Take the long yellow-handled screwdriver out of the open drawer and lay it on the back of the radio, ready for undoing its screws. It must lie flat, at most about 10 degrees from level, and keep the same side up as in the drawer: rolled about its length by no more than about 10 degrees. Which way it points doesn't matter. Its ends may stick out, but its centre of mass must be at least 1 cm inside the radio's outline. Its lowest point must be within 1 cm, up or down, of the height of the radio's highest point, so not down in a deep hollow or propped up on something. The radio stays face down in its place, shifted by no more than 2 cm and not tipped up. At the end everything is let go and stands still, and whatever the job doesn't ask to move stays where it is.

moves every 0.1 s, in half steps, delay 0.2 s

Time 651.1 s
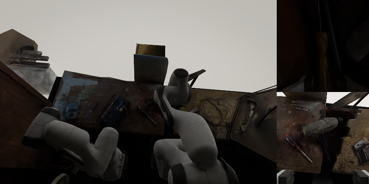C562 R550734363500600500600500501079e551647248 L389841269502595470530528591029e377698304

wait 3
L480494504503498500488
L461486507506496503488
L438484511509496505500
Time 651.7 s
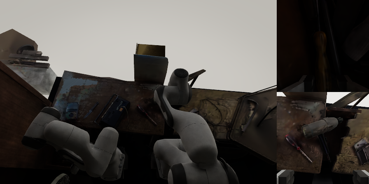C562 R550734363500600500600500501079e551647248 L389841270502596471531527591017e377697304

L424486511510494507506
L435494508507496504500
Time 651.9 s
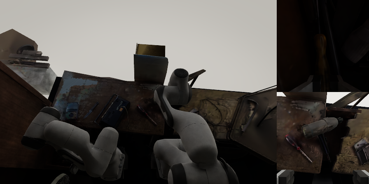C562 R550734363500600500600500501079e551647248 L387840271502596472530526592016e377695303

L439502504506496505500
L446510502504496504500
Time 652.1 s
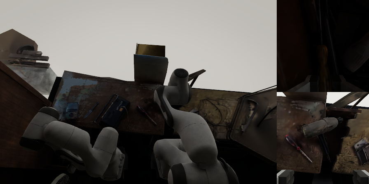C562 R550734363500600500600500501079e551647248 L383838272501597474528525593016e378692302

L452516502
L456518500503498503500
